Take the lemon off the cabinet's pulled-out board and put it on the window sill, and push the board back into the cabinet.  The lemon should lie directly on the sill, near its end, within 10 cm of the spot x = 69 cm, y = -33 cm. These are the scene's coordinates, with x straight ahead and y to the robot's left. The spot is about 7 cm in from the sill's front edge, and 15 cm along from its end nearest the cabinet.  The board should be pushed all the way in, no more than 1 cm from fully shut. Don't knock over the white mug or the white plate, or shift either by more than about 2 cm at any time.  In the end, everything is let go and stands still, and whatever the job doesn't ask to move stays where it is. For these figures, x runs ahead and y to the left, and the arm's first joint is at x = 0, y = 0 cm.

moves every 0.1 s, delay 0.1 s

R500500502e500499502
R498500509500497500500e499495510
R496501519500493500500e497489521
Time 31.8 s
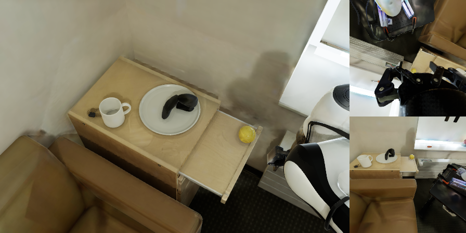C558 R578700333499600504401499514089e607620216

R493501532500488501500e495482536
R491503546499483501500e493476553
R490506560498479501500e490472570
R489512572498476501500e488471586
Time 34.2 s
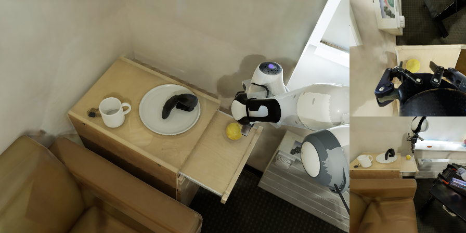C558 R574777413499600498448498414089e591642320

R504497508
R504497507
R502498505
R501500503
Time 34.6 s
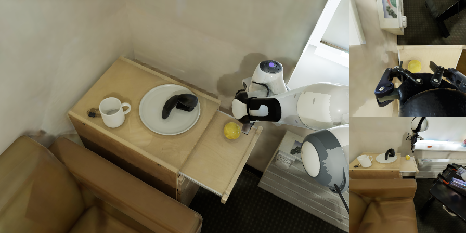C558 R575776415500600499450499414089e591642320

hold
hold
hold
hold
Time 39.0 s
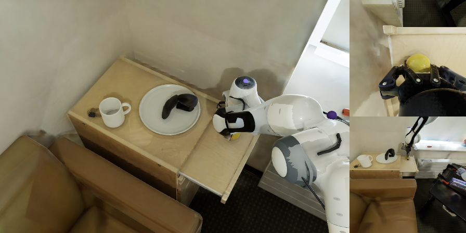C558 R561802420500600500450500414063e583664330

R499500499500500500460
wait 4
R500492499
R501483499
R504466499
R507450498
R517436495
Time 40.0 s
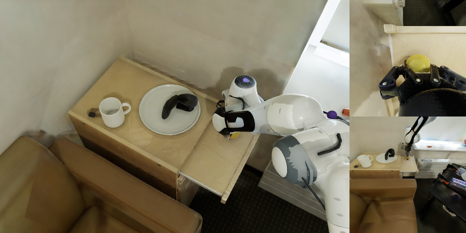C558 R560799421500600501450501414063e583662329

R527427489
R537430485
R543436482497499500490
R540449481497498500490
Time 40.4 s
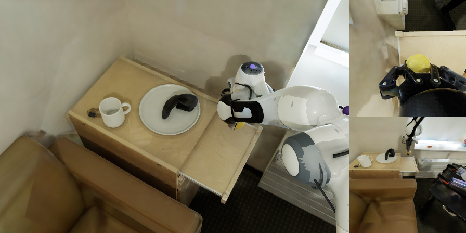C558 R566780423500600502448502415063e587651325

R533461481497497500490
R521474483497497500490
R512484485497497500490
R507489487498496500490
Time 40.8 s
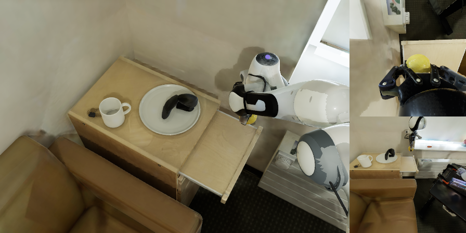C558 R573773422500600501447501415063e590645321

R505491488498496500490
R505491490498497500490
R505490491499497500490
R505490492
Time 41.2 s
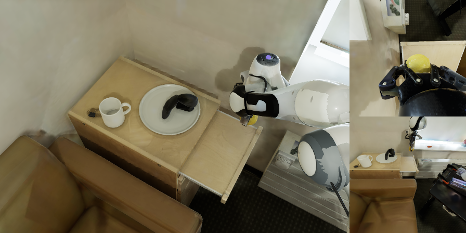C558 R573773420501600500448501414063e590644321

R504492494
R504495496
R503499498
R501502500
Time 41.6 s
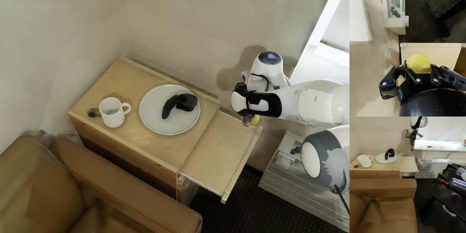C558 R574770418501600500450500413063e591641319

R500503501
R499503502
R498502503
R498502503
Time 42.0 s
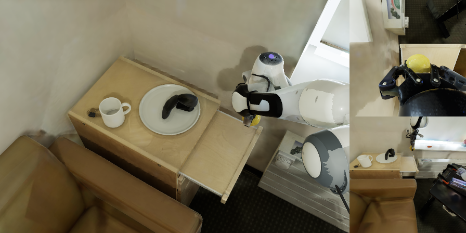C558 R574770418501600499450500413063e591641319

R498502503
R498502503
R498502503
R499502503
R510500502
R521499501
R535497500
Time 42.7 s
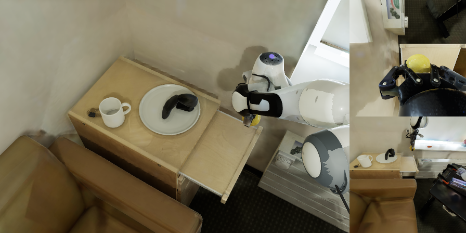C558 R575770418501600499450500414063e592641319

R544495497
R548493494
R549491491
R547488490
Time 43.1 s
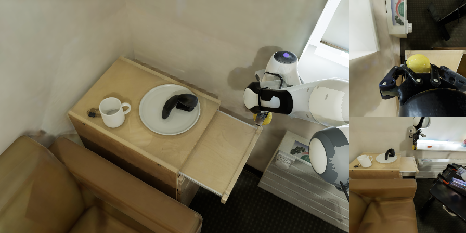C558 R588770419501600499449500414063e596640319

R546487489
R534488490
R534489491
R536490493
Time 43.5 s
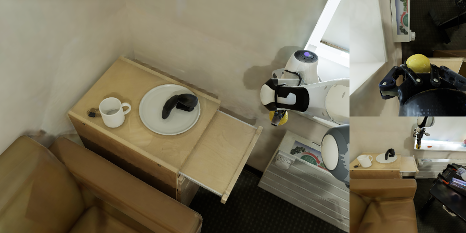C558 R602768418501600499449499414063e601639318

R542491495
R535492496
R536492500
R536493505
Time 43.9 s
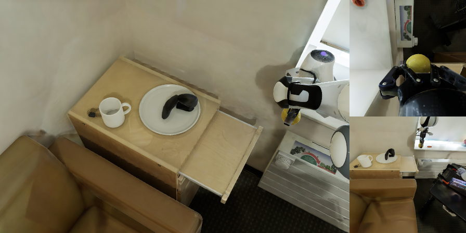C558 R613767417501600499449500414063e605638317

R540492510
R532493510
R533496516
R533500521
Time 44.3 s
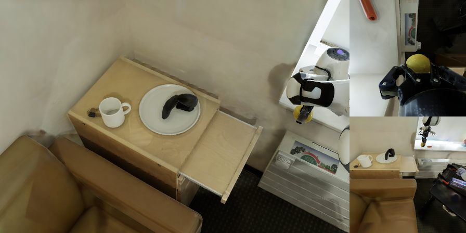C558 R625765419501600501449501414063e609639318

R537502527
R531504524
R531505528
R531506532
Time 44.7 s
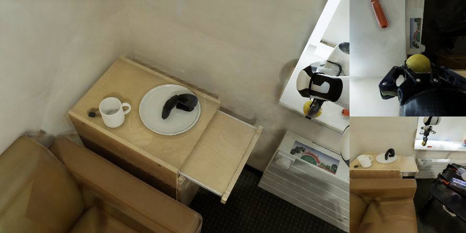C558 R634765424501600501449501414063e612643320

R534505536
R528505532
R530508533
R531512534
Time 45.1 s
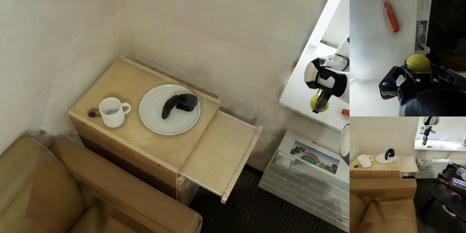C558 R643766432501600500450501414063e616651325

R533514536
R526512530
R521518525
R515522520
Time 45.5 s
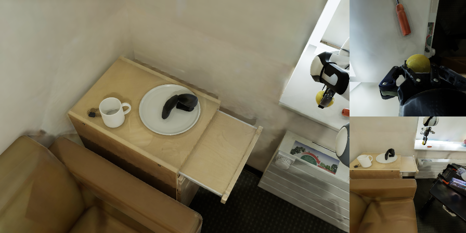C558 R651769439501600500450500414063e620663330

R512523517
R511522515
R509515512
R508512509
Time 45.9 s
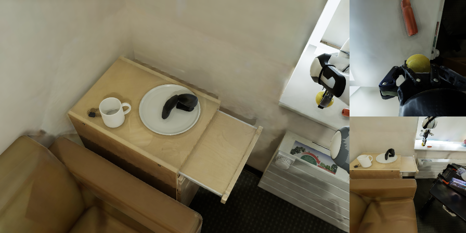C558 R653775442501600500450500413063e621671332

R506509507
R505509505
R504509504
R504510503
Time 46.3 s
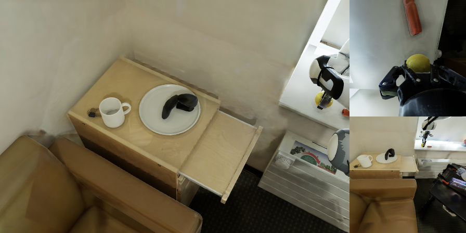C558 R654779444501600500450500413063e622676333

R504510503
R504508502
R504504502
R504502502
